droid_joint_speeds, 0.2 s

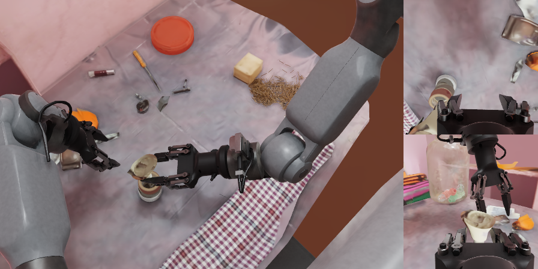R joints 4 51 -103 103 62 32 37, 443 27 127, 67 67 -34, 71 -71 0, 44. L joints 14 -72 14 -58 -155 -5 -85, 543 54 103, -11 -39 -92, 97 -26 0, 72. Camera 116 171 968, 33 -31 -89, -69 -73 0

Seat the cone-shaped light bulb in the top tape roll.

[-0.07, 0.04, 0.01, -0.09, -0.02, 0.04, -0.01, 1.00, 0.00, 0.00, 0.00, 0.00, 0.00, 0.00, 0.00, 0.19]
